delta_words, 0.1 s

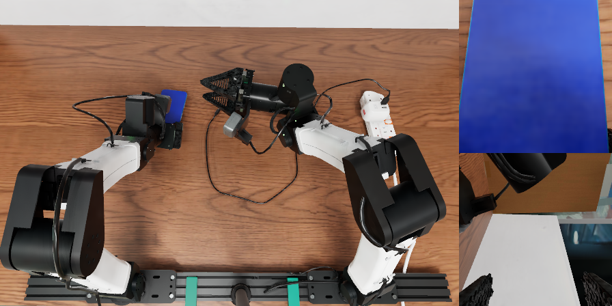R -42 554 334, -99 -1 17, 1 -100 -3, 54. L -176 748 333, 10 82 57, 99 0 -17, 76. Camera 781, 0 95 33, 100 0 0

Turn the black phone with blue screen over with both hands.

R right 3 down 20 away 4 tipnear 3 cw 1 tipright 1 open 1 L left 2 down 23 cw 1 close 42
